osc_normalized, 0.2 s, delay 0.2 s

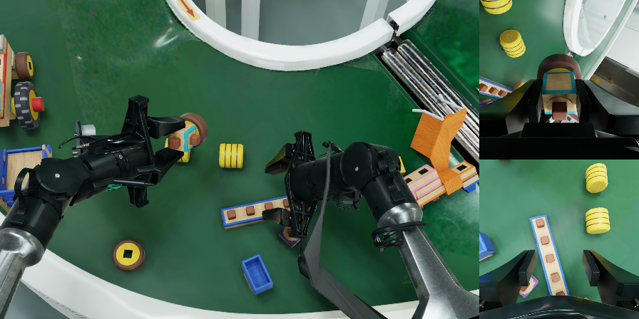R 411 53 63, 6 57 -82, 98 12 16, 63. L 423 197 181, 71 -49 -51, 61 5 79, 31. Camera 10 22 1019, 42 9 -90, 20 -98 0

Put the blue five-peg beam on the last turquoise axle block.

[0.000, 0.000, 0.000, 0.000, 0.001, -0.003, -0.79, -0.002, 0.001, -0.001, 0.002, 0.007, -0.003, 1.00]
